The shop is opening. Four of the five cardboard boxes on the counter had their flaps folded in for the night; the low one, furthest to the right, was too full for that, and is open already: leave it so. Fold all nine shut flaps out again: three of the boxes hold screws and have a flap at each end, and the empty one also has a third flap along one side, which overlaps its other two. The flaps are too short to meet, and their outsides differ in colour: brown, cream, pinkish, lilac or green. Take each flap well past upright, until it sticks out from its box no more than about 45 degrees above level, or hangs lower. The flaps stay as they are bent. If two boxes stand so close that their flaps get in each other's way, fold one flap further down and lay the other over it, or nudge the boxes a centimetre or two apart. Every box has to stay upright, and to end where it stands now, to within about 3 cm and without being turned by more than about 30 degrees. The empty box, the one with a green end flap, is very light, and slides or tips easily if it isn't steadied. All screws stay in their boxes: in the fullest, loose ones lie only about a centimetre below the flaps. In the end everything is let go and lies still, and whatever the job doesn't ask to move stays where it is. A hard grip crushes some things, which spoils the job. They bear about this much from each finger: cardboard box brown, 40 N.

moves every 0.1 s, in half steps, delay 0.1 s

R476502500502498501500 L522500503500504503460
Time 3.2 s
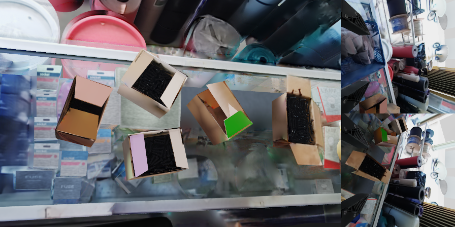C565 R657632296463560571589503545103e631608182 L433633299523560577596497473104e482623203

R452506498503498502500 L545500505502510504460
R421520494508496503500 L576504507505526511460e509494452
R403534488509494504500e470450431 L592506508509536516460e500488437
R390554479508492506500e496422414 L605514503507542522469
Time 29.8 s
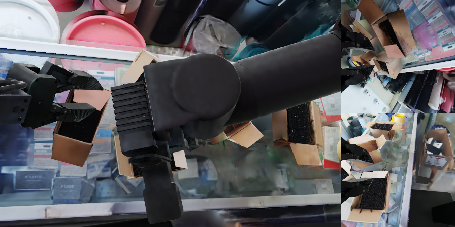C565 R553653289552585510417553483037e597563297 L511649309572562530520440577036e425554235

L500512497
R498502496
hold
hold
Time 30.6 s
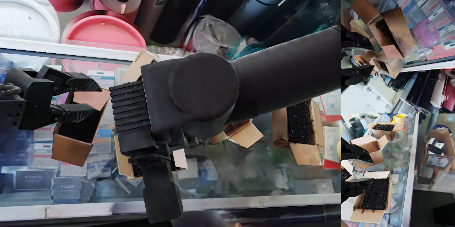C565 R553652289552585511417553483037e596561297 L510651309574560530519438576036e426556238

hold
R503514500500502500500 L497516493
R506530499500504503500 L495532489499500502500
R508542499 L497544493
R513544499e493512495 L500548500
R519544501e495512497 L504546508
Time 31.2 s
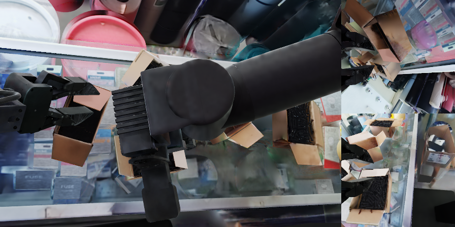C565 R554658289551585510416552485037e596563297 L510657309574560531519438576036e427558240

R522540503 L505544513e525508552
R524532504 L508532520e526502550
R526526501 L505526518
R519508501 L504502515
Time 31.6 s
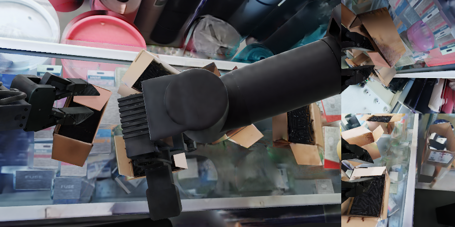C565 R558665290551585510416552485037e596565297 L511664312574560530519438576036e431560248

R511494498 L503486507
R507482500 L502466514
R510476502 L501452523e499466504
R518472505 L505450535e504464515
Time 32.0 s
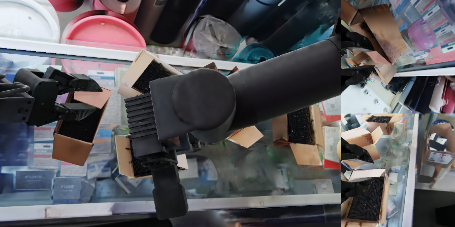C565 R560664290551585510416552484037e599564297 L512661313574561529519439577036e432558250

R525472506 L507454542
R523478506499500504500 L511470547495502504500
R518484505499500509500 L512482552488500504500
R523492506497500515500 L514498556481500506500
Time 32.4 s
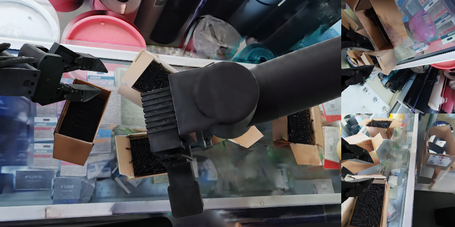C565 R564660290549586509415550484037e605560298 L513654321573562528520442579036e435554254

R527500507495500521500 L512516552475500507500
R527508507496500524500 L513530541470502508500
R523514506496500524500 L511538530467502509500
R518516503497502522500 L508536520470502508500
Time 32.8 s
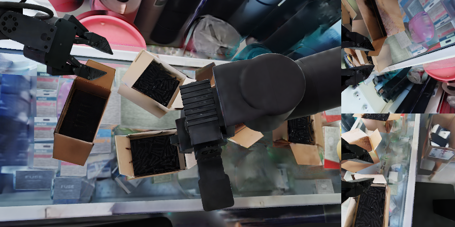C565 R568661292535594507408535482037e618557298 L515657331570570514522460589036e443555265

R513514502497502522500 L505532511470500508500
R503488507497502515500 L498496499484500506500
R497460515500504510500 L494464491
R473442535504514525500 L469436471
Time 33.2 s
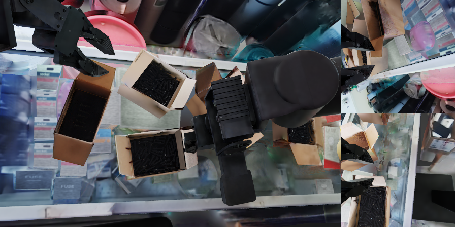C565 R569661292522597504404523483037e630556296 L517659332567574502524476594036e449557270

R463438550505522538500 L448428452
R454448566508528547500 L428430435500498500540
R447458573509532553500 L421434425500498500540
R447474575508532555500 L414446418500498500540
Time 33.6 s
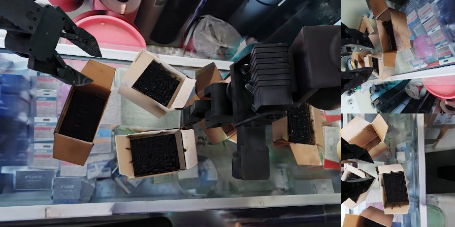C565 R560650303494600507400494500037e642553291 L506647320566575501525476594054e438547258

R448486574507532553500e555544463 L416450414501498498539e429496367
R451502573506534551500e541558465 L423460422501496498527e440514365
R448512571505534552500 L431464432502494497516
R453522560504528549500 L449472447502496497506
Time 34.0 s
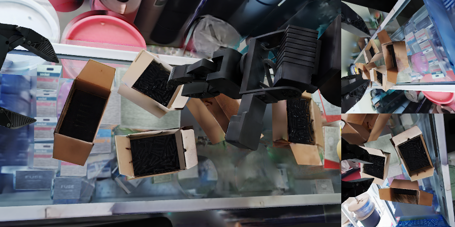C565 R547646320458588519413454520037e652560285 L490639302566575501525477594100e425546235

R463526557505526542500 L462480464
R474530540501520530500 L483488483
R481530528501514523500 L495494497
R489518512499508512500
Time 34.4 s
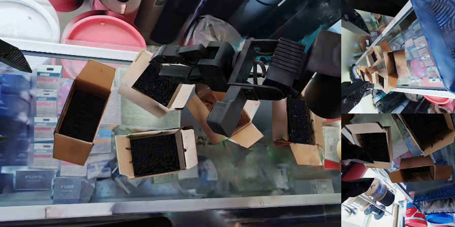C565 R538650332437571532436429531037e653569282 L484636296567574503523476594103e422550221

R500512500
hold
hold
hold
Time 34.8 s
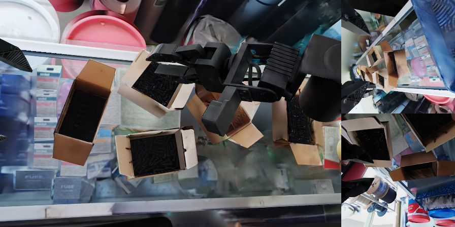C565 R538651332437570532437429532037e652571282 L484636296567574503523476594103e422550221

hold
R494520498
R487538501501498498500
R487546501
R490546500
R489542502
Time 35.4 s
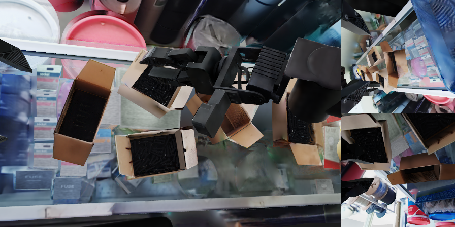C565 R536659333437571532437429532037e648574283 L484636296567574502523476594103e422550221

R486538502
R483526507
R480516508
R485500507
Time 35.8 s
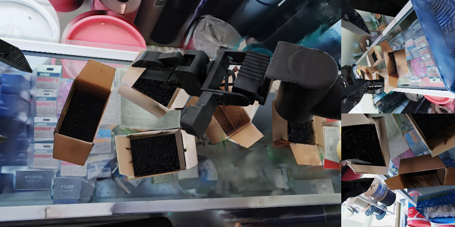C565 R533664334437571532437429532037e644577284 L484636296567574502523476594103e422550221

R492490501e500506497
R492480504e502504497
R488474506
R485474507
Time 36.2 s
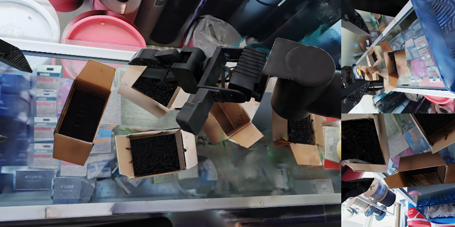C565 R531663334438571532436430532037e643578285 L484636296567574502523476594103e422550221

R485476507
R481480509497500493500
R479482512493500485500
R471486517490498476500
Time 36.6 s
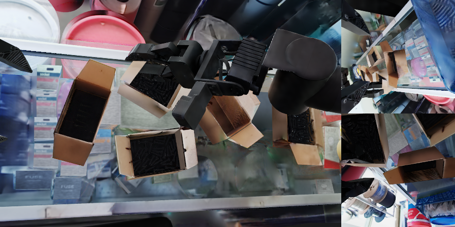C565 R528660335442576529432435535037e638576288 L484636296567574502523476594103e422550221

R471494521486500468500
R468498521485500465500
R471504521485498465500
R479508517485498465500
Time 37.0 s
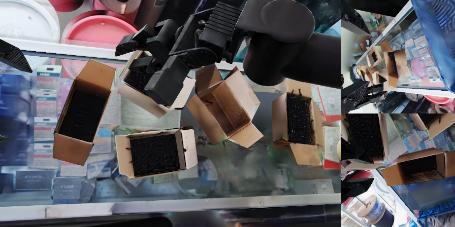C565 R524661337461590519420456541037e625573294 L484636296567574502523476594103e422550221

R485510514485500465500
R493484510492500480500e448496505
R501458506e500494503
R525442488
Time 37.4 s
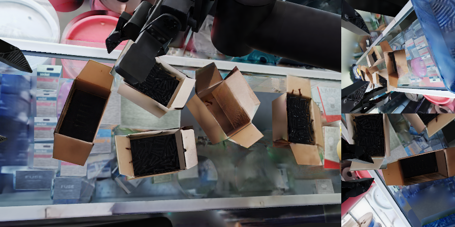C565 R523659338479597510413476544037e612570296 L484636296567574502523476594103e422550221

R543432477
R561430469502500501540
R572436460502500501540
R584448454500500500540
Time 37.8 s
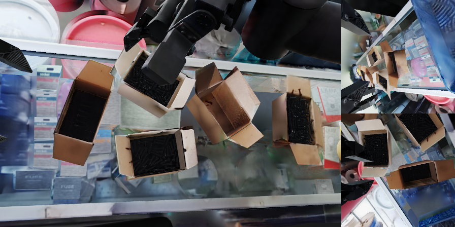C565 R532648333479597511413476544055e624566296 L484636296567574502523476594103e422550221

R585454452502498501539e599492467
R580462456502500501528e591498461
R573470456500500500517
R557480467500500500506
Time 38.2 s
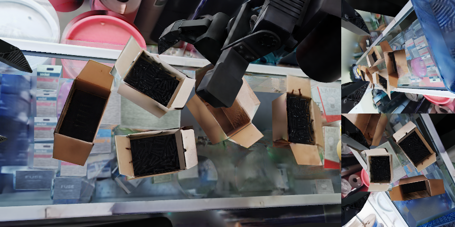C565 R549640323478597511413476543100e643563290 L484636296567574502523476594103e422550221

R544484479
R521490490
R507494497
hold
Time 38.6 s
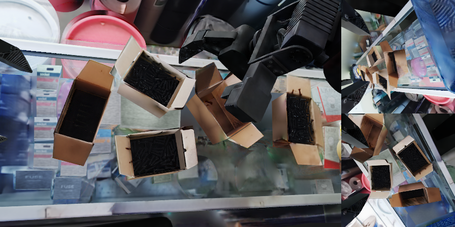C565 R556638319478597510413476544104e651562285 L484636296567574502523476594103e422550221

R500498503
R500498503
R500498503
hold
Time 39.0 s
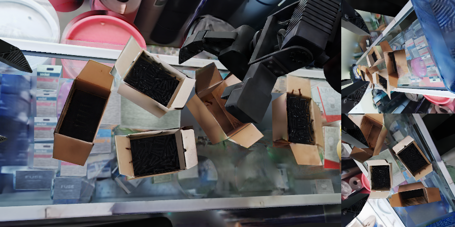C565 R556637319478597511413476544104e651562285 L484636296567574502523476594103e422550221

hold
hold
hold
hold
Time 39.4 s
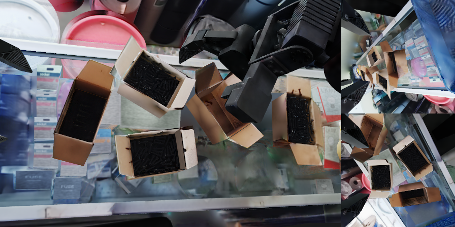C565 R556637319478597511413476544104e651561285 L484636296567574502523476594103e422550221

hold
hold
hold
hold
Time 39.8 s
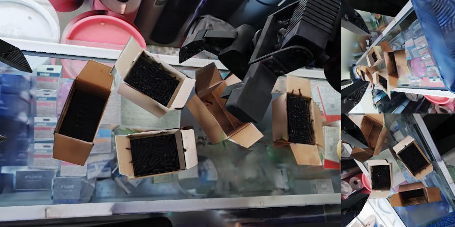C565 R556637319478597511413476544104e651561285 L484636296567574502523476594103e422550221

done
